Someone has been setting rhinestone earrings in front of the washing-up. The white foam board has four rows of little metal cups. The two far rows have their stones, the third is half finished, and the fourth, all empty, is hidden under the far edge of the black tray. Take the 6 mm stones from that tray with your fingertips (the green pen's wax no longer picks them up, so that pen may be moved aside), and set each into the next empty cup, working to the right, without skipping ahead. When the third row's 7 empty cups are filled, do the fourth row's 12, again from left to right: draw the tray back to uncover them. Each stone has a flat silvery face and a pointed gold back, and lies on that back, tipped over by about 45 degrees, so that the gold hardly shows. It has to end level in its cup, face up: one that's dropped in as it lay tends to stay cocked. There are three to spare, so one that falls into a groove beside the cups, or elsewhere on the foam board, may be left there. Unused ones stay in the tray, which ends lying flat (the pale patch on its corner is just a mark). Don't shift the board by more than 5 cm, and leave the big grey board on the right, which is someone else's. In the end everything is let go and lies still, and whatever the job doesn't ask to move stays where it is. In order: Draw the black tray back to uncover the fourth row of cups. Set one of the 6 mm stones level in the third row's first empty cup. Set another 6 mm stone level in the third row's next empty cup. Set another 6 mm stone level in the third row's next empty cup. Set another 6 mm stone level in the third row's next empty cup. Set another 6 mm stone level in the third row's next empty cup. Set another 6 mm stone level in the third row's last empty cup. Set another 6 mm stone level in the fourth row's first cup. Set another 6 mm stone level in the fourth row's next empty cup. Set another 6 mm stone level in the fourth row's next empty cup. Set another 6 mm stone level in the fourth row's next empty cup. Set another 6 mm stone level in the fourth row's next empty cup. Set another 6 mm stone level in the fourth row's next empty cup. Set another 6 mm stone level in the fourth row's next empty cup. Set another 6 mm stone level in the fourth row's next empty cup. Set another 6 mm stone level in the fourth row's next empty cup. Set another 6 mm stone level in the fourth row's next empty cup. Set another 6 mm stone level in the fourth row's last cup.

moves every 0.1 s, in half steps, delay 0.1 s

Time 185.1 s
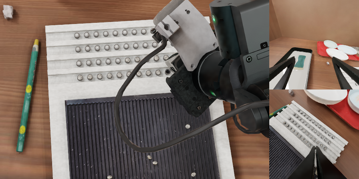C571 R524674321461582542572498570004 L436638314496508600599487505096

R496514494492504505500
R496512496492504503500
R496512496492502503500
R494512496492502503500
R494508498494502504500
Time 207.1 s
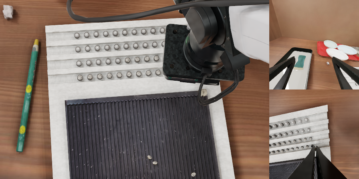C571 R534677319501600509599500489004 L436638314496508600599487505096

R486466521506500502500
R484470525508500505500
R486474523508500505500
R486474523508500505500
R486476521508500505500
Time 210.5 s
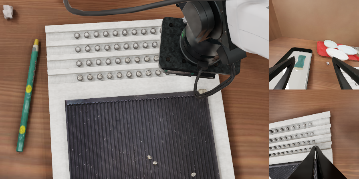C571 R532677321500599511599502489004 L436638314496508600599487505096

hold
hold
R500500500500500500514
R500500500500500500510
hold
hold
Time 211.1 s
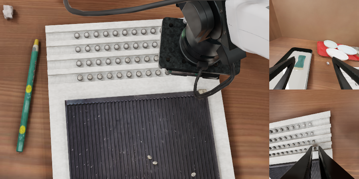C571 R532677321500599511599502489015 L436638314496508600599487505096

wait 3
R500486498
R500474498
R498458480
R492442471506498502500
R488440479512500505500
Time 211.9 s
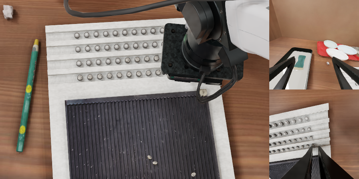C571 R533676318502600506599499490014 L436638314496508600599487505096

R491452483512500505500
R497472484506502502500
R502480478
R500480480
R499478484
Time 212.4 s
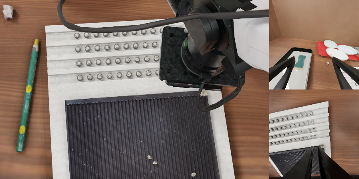C571 R532671314500600509599501490014 L436638314496508600599487505096

R501480492
R502484494
R502486496
R502486496
R502486496
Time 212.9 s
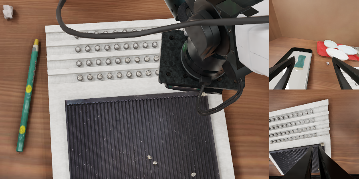C571 R531670313500600509599501490014 L436638314496508600599487505096

R502488496
R500494498
hold
hold
hold
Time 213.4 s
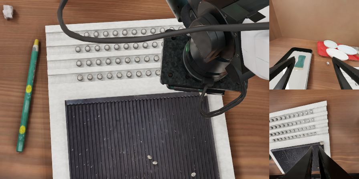C571 R532668313499599511599502490014 L436638314496508600599487505096

hold
hold
hold
hold
hold
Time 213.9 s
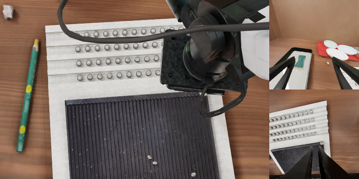C571 R532668313499599511599502490014 L436638314496508600599487505096

hold
hold
hold
hold
hold
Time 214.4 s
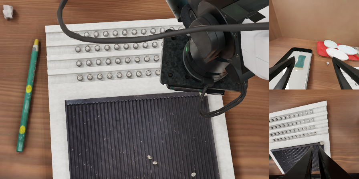C571 R531668313499599511599502490014 L436638314496508600599487505096

done
